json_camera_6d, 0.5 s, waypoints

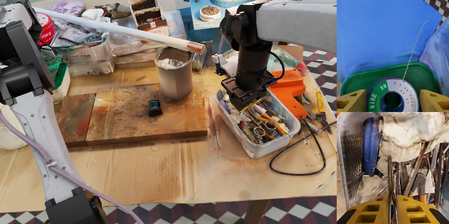R 183 -17 623, 12 59 80, 88 -43 19, 7. L -466 -133 802, -56 48 67, 12 -76 64, 52. Camera 573, -12 -64 -76
{"right": {"position": [0.183, -0.017, 0.623], "rotation": [-0.456, -0.686, 0.566, 0.883, -0.431, 0.188], "gripper": 0.007}, "left": {"position": [-0.466, -0.133, 0.802], "rotation": [-0.818, -0.443, -0.366, 0.123, -0.757, 0.641], "gripper": 0.052}}

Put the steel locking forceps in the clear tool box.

{"right": {"position": [0.180, -0.010, 0.628], "rotation": [-0.458, -0.677, 0.576, 0.883, -0.418, 0.212], "gripper": 0.000}, "left": {"position": [-0.468, -0.132, 0.803], "rotation": [-0.822, -0.438, -0.364, 0.114, -0.754, 0.647], "gripper": 0.039}}
